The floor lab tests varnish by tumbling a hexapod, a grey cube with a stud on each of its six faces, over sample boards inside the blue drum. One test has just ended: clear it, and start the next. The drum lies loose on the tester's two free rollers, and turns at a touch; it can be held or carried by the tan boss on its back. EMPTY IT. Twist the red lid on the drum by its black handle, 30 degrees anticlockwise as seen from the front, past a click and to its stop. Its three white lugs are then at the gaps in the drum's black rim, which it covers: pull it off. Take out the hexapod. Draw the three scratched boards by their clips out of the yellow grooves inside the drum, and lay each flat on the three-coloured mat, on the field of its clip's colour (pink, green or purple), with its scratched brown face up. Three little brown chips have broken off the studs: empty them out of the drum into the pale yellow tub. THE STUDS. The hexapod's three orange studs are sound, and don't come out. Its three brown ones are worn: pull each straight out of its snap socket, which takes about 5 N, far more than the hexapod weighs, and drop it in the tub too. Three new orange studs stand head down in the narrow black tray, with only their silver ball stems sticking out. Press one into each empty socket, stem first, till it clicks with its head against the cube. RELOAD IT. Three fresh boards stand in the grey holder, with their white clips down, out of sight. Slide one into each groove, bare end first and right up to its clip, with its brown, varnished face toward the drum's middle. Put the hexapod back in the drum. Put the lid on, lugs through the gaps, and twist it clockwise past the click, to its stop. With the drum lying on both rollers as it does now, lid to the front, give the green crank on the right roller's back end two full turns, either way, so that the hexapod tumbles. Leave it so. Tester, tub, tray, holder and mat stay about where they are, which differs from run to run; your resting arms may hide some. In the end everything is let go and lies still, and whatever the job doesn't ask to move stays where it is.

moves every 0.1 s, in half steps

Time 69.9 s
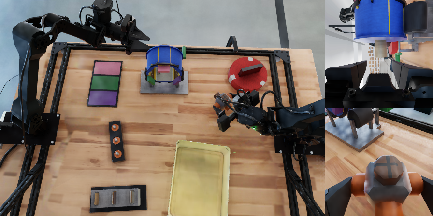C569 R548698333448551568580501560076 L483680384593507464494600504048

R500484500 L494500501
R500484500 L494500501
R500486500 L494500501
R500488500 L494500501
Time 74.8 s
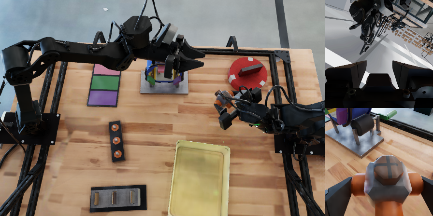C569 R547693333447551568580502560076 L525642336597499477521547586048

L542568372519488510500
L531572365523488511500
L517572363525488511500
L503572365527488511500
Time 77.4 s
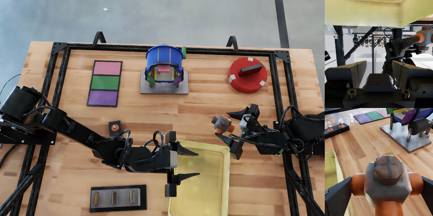C569 R541687305423547543550502586076 L519674272597523498502500600048

R486486434502474502490
R485484430502472500490
R486486434502472500490
R486484432502472502490
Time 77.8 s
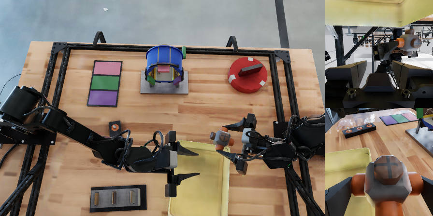C569 R538684292416546529533501594076 L519674272597523498502500600048

R486486432502474502490
R488484436502476502490
R493492463502484500490
R494494469502486500490
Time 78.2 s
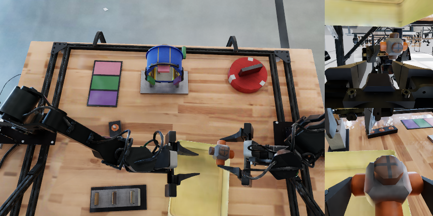C569 R536681282412545517519501598076 L519674272597523498502500600048

R494494469502488500490
R494494467502488502490
R493494475500490502490
R497496479500490500490
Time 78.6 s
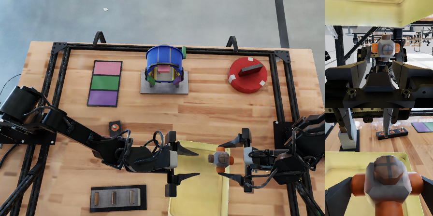C569 R534680276411544510511501599076 L519674272597523498502500600048

R498496484500492500490
R498500488
R497500490502496500490
R497498490
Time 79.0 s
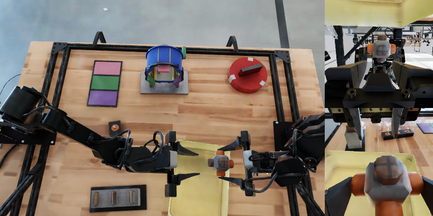C569 R534680273410544507507500600076 L519674272597523498502500600048

R497498490500496500490
R497496490
R499498492500496500490
R499498496
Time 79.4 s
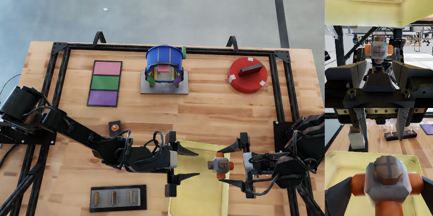C569 R534679272410544504505500600076 L519674272597523498502500600048

hold
hold
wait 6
R492494501
R486488500
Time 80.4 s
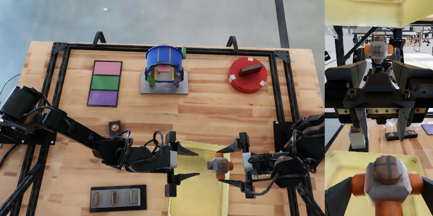C569 R533679272410544504505500600076 L519674272597523498502500600048

R482484502498500502490
R482482502
R480486501
R478488499
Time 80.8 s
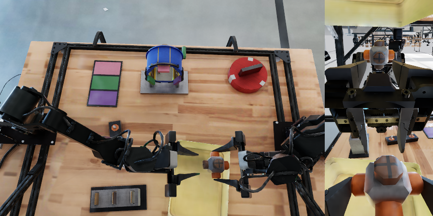C569 R529676272410544504505501600076 L519674272597523498502500600048

R478492501
R476492501
R476492501500500502490
R478492501
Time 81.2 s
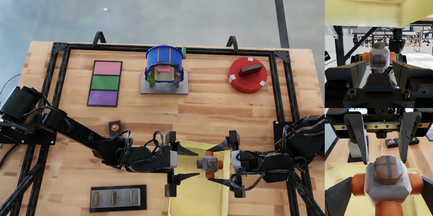C569 R524675272410543504505501600076 L519674272597523498502500600048

R486494500
R494498499
L500500500500500500460
L500500500500500498460
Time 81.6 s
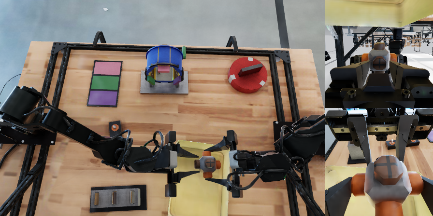C569 R523675272410543504505501600076 L519674272597523498502500600030

L500500500500500500465
L500500500500500500476
L500500500500500500477
L500500500500500500477
